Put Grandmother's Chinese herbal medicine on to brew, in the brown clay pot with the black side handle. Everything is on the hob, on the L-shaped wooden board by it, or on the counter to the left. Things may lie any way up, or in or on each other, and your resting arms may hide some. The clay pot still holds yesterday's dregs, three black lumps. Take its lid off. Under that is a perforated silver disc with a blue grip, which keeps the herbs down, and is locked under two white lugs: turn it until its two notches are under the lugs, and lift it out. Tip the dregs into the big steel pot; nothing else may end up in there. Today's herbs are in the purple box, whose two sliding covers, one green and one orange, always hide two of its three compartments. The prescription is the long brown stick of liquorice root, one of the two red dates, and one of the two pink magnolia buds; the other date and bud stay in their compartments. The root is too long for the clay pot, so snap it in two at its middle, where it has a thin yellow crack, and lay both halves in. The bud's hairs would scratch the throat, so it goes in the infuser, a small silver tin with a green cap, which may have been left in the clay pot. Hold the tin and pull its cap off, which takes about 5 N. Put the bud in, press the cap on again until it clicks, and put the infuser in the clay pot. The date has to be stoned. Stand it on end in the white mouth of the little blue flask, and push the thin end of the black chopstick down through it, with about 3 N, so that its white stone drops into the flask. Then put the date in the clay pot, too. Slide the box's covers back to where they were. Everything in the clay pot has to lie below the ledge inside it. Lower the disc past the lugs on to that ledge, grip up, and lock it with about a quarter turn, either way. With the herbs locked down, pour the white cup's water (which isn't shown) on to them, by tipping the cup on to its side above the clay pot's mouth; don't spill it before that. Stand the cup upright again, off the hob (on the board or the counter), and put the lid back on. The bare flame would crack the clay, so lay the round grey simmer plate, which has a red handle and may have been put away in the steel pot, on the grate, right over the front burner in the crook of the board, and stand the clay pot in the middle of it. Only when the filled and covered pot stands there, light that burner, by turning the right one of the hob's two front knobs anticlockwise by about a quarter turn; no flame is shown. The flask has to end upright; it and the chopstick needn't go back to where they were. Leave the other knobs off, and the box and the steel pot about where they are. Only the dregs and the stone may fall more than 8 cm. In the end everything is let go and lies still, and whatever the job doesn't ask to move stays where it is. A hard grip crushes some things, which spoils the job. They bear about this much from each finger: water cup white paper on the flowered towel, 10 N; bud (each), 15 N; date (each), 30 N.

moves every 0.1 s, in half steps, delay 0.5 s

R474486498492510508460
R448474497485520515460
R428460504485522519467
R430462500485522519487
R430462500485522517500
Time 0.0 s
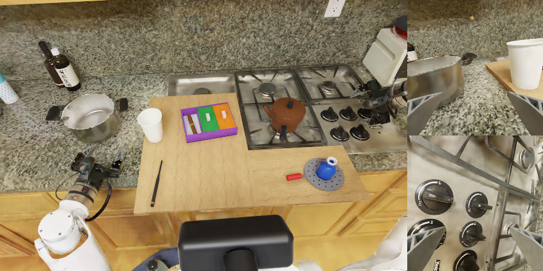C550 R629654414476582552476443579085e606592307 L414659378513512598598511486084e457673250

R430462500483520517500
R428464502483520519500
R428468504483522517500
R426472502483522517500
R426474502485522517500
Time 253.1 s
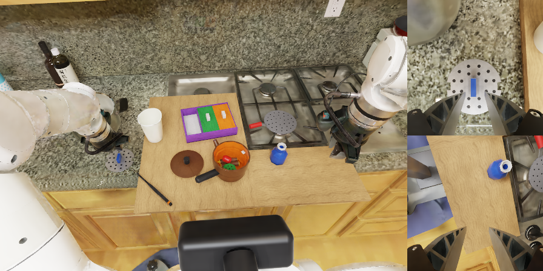C550 R578628347498599516521485597031e581535259 L417667379499596528600500504026e429550295

L494500498
L496500498
hold
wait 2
L500518504
L500534508
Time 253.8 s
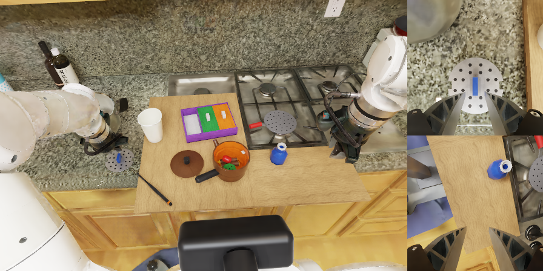C550 R578628347498599516521485597031e581535259 L417667378498596528600500505026e429550295

L502536506
L504528508
L504524508
L504522506
L504518506
L506514504
L506514504e490512503
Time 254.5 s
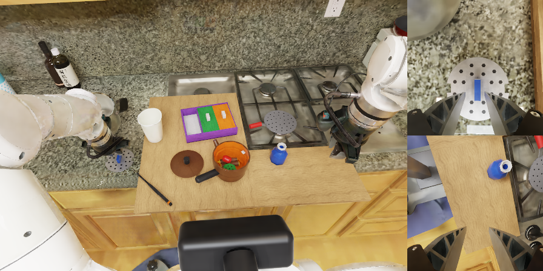C550 R578628347498599516521485597031e581535259 L416673379498596528600501505026e428553298

L504514504e488512505
L506516504
L504510504
L504504502
L504502502500500498474
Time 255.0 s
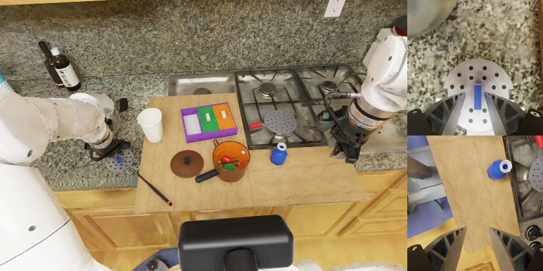C550 R578628347498599516521485597031e581535259 L416677380498596528600501505026e428555300

L506502502500502498474
L506502500500502498488
L504502500500500500493
L504502500500500500493
L504502500500500500493
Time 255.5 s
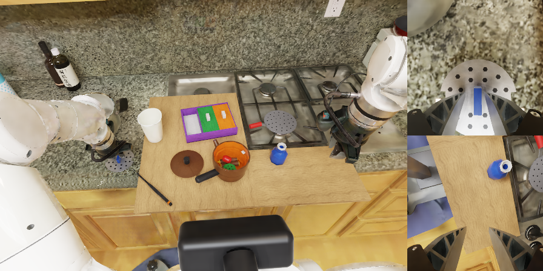C550 R578628347498599516521485597031e581535259 L416679381498596528600501505019e426557301

hold
hold
hold
hold
L504472498498504500492
